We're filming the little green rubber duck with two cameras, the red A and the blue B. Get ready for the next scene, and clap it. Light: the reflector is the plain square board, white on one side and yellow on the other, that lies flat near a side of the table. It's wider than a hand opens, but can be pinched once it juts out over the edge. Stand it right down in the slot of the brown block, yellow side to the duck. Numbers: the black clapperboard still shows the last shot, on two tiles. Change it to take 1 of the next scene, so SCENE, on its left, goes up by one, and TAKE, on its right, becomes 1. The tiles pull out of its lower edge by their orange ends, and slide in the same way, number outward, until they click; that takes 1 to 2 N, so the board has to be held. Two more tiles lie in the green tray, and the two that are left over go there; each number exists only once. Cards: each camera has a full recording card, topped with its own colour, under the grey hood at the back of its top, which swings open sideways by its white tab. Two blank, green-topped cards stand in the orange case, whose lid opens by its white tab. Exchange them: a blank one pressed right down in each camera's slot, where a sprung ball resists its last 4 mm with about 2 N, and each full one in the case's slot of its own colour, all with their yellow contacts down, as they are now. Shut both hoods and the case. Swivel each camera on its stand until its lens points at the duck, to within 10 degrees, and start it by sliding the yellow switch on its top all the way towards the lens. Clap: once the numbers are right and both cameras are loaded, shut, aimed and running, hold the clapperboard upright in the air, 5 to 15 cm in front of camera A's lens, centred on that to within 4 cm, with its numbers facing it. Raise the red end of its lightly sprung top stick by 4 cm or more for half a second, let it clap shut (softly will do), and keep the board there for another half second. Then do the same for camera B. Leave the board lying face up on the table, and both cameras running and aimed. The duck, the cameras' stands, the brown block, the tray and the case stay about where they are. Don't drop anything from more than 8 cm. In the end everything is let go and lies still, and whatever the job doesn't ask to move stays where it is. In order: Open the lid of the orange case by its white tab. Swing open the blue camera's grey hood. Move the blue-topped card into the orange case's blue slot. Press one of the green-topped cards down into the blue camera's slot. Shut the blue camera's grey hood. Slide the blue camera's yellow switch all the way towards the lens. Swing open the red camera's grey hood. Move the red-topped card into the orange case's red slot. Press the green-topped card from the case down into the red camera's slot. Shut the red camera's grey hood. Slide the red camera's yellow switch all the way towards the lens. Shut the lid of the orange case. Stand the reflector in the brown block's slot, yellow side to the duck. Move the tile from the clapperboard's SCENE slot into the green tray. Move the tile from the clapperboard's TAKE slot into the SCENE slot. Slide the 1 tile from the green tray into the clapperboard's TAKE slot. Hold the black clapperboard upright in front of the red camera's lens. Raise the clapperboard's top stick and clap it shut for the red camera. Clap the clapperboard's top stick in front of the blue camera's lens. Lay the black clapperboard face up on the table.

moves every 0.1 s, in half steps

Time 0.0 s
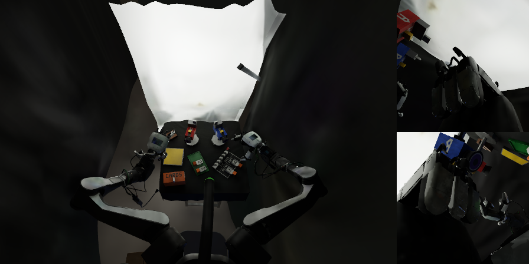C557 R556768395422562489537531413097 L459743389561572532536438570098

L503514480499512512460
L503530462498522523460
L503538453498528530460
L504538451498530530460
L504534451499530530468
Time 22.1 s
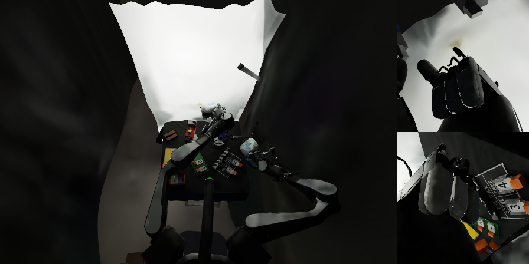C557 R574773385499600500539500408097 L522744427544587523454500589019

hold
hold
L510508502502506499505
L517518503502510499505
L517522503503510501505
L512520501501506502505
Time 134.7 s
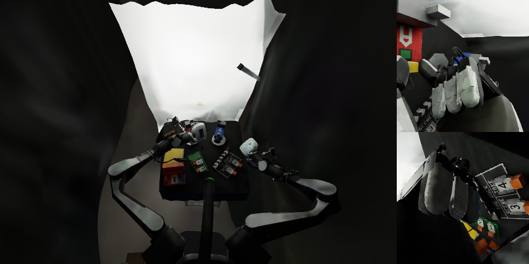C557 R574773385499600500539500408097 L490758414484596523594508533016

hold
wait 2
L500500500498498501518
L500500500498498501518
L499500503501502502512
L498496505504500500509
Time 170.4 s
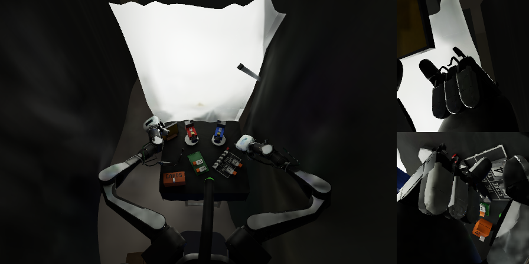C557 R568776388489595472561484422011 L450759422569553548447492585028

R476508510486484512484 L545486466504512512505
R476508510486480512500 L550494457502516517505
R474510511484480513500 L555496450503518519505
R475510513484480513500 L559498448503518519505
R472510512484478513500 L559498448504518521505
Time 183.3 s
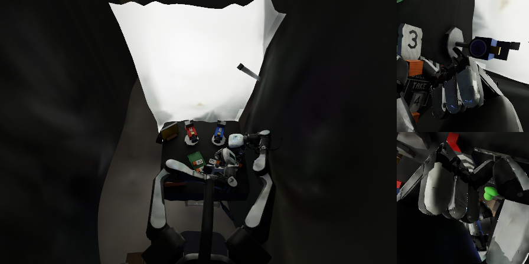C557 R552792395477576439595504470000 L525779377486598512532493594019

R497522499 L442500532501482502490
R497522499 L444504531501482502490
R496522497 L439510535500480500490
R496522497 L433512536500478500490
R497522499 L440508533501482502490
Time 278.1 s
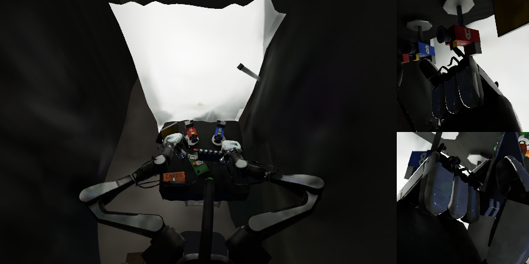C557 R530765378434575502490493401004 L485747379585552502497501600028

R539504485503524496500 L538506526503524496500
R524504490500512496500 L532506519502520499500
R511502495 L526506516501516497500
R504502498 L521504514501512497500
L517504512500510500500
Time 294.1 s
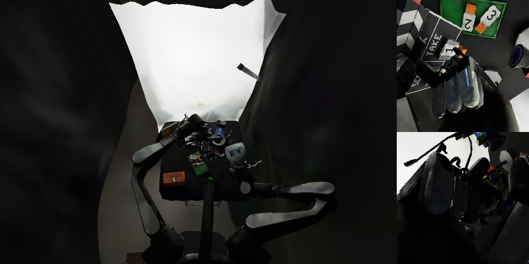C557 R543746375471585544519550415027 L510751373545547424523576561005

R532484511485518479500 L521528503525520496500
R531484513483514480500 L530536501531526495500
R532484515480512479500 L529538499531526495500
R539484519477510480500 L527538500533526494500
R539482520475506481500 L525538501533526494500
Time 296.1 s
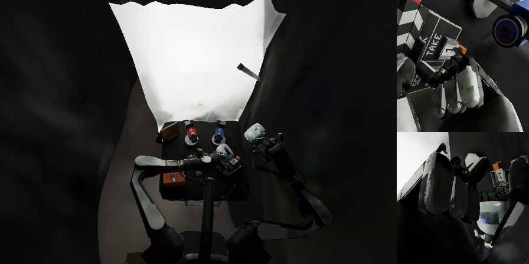C557 R575738384501600500540499408027 L531778375517594471576506565005

L513512498513512500500
L512514496513512498500
L512514496513512498500
L511512499512512501500
L508506498507506501500
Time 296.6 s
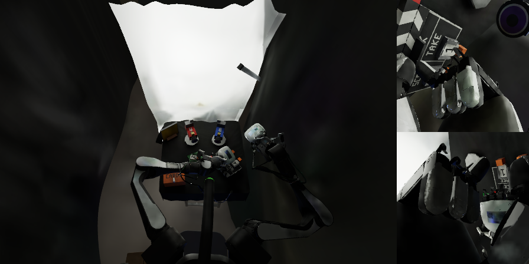C557 R575738384501600500539499408027 L533781375516596478581500559005

L505502497
hold
hold
hold
L501506502
L500512500
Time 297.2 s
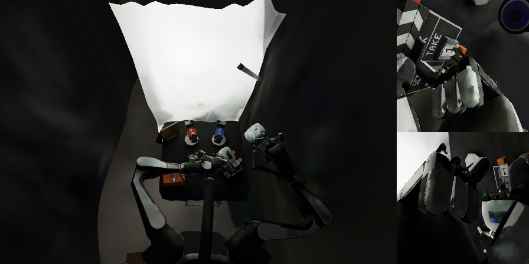C557 R575738384501600500539499408027 L534782374516596478581499558005

L502514499
L500514500
L501516502
L501514502
L502514499500502500500
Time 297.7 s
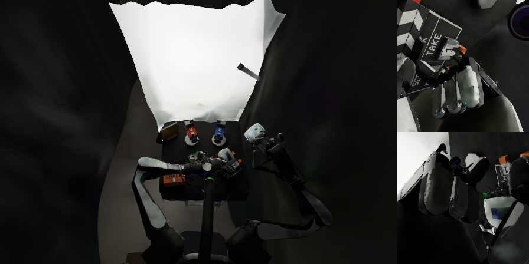C557 R575738384501600500539499408027 L534785374516596478581500559005

L502514499
L502514499
L501514502
L503514501
L503514501502502499500
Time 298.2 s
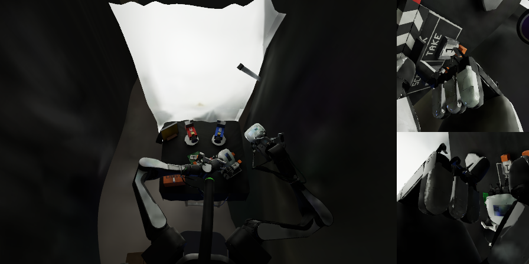C557 R575738384501600500539499408027 L534788375517596478581499558005

L502514499
L500516500
L499516498
L499512498
L497508499
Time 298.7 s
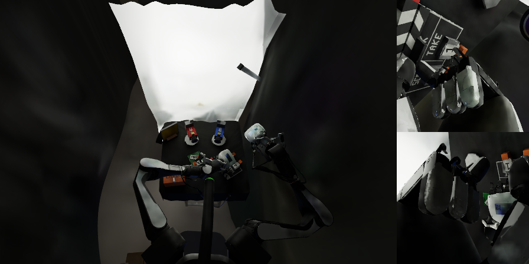C557 R575738384501600500539499408027 L535789375517597480582497557005

L497508499
L497508499
L497508499
L500500500
hold
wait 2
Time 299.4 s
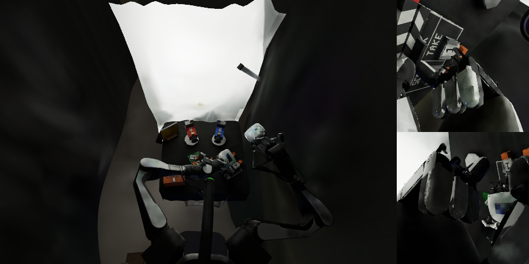C557 R575738384501600500539499408027 L535789375517596480582498557005

hold
L500500500500500500526
L500500500502500499526
L500500500502500499519
L502500499502502499512
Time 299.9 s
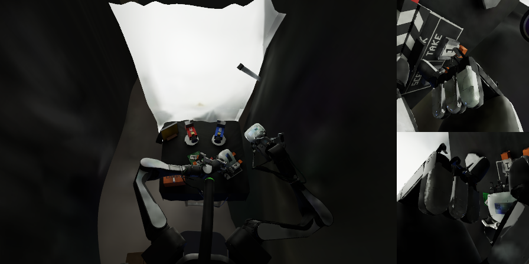C557 R575738384501600500539499408027 L535789376517597480582497557017

L501500497500502500508
L499500498500500500507
L501502497499500498506
L499502498500500500505
L498478496500500500505
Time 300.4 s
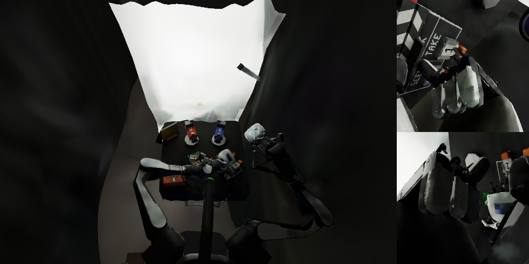C557 R575738384501600500539499408027 L535789375517597480582497557020

L497454495498500501505
L498432496499500498505
L499414503503498496505
L461416507507496501505
L423424508509496504500
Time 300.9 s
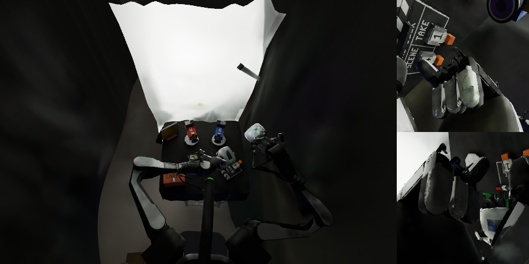C557 R575738384501600500539499408027 L531775373514597481583499556020

L411438514509494504500
L416448516509492504500
L427452515509494504500
L453464508505496502500
L453464508507496501500
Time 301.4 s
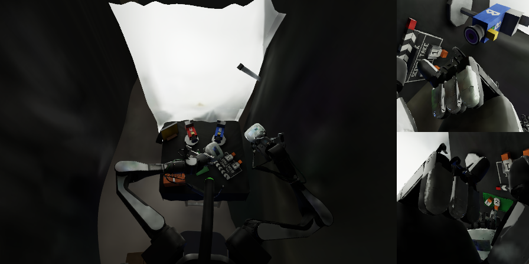C557 R575738384501600500539499408028 L513766375510599487581500559020

L445460510509498504500
L436452510509498504500
L451464509507496501500
L450466507507496501500
L444462508509498504500
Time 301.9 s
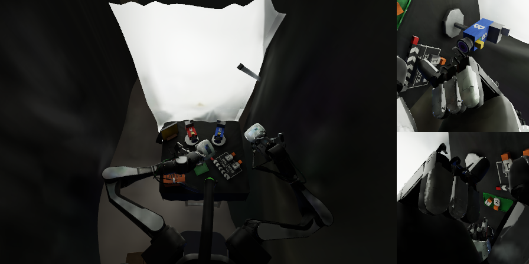C557 R575738384501600500539499408028 L501759376505600493581500559020

L439454508508496503500
L453466508504494500500
L460472505504494500500
L464474505505498502500
L469474505
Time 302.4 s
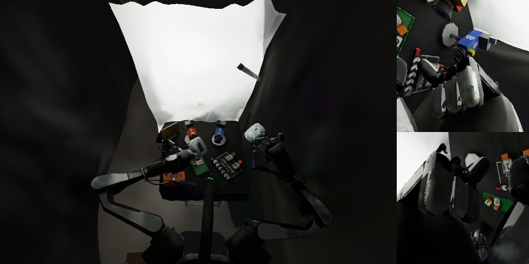C557 R575738384501600500539499408028 L490752377501600497580501560020

L471478506504496498500
L479480504
L484482504504498500500
L486484503
L486486503
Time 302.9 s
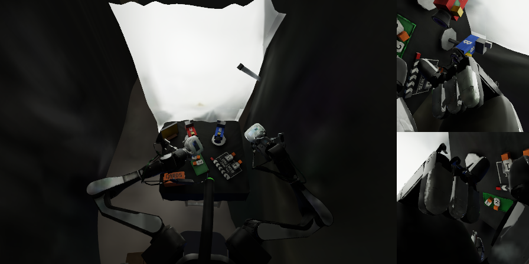C557 R575738384501600500539499408028 L486750378501600498579500561020

L487486505504498500500
L487486505
L491488505
L495490503
L499492503
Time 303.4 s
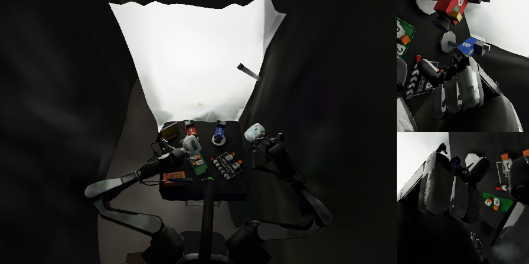C557 R575738384501600500539499408028 L483749378501600499579500562020

L500492504
L502492504
L502492504
L501496502
hold
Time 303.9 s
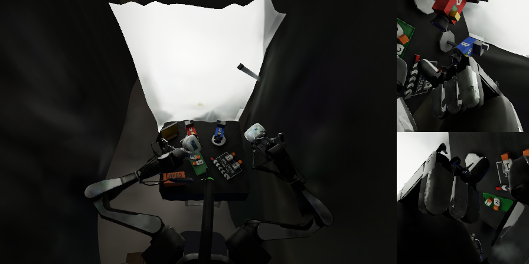C557 R575738384501600500539499408028 L484748378501600500579499562020

hold
hold
hold
hold
hold
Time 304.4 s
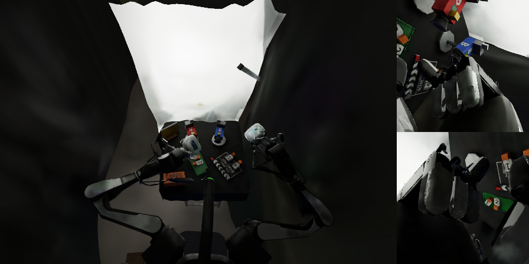C557 R575738384501600500539499408028 L484748378501600500579499562020

hold
hold
hold
hold
hold
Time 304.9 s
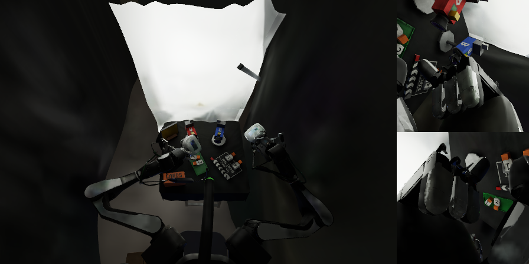C557 R575738384501600500539499408028 L484748378501600500579499562020

hold
hold
hold
hold
hold
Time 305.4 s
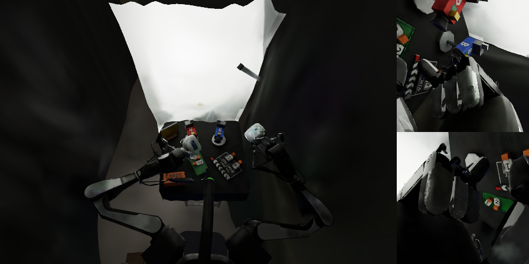C557 R575738384501600500539499408028 L484748378501600500579499562020

done
